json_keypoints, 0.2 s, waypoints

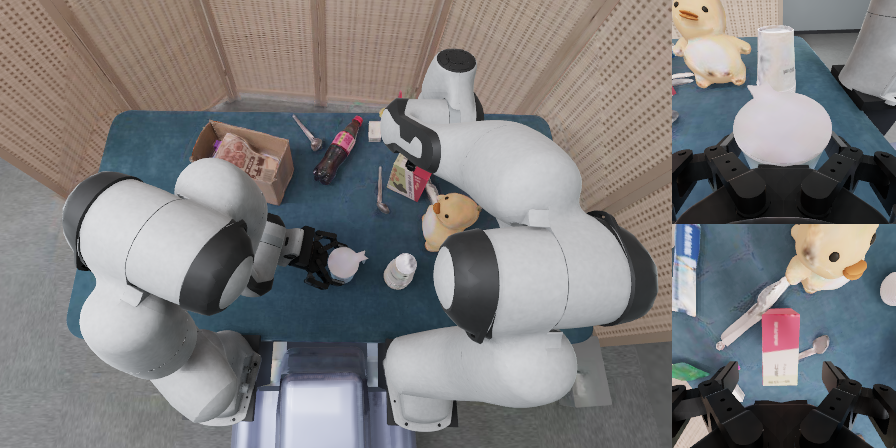R 505 -231 204, 0 0 -100, -89 46 0, 85. L 237 -48 80, -12 -87 -48, -99 13 1, 85. Camera -15 -27 1081, 35 0 -94, 3 -100 1
{"right": {"points": [504.5, -231.3, 323.6, 551.1, -255.4, 203.7, 458.0, -207.5, 203.6]}, "left": {"points": [251.5, 56.7, 136.7, 185.6, -41.0, 79.9, 289.3, -54.7, 79.3]}}

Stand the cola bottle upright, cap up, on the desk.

{"right": {"points": [504.8, -231.0, 324.2, 551.5, -255.2, 204.3, 458.4, -207.2, 204.1]}, "left": {"points": [251.1, 64.4, 139.9, 186.2, -34.4, 83.5, 290.4, -47.1, 83.5]}}
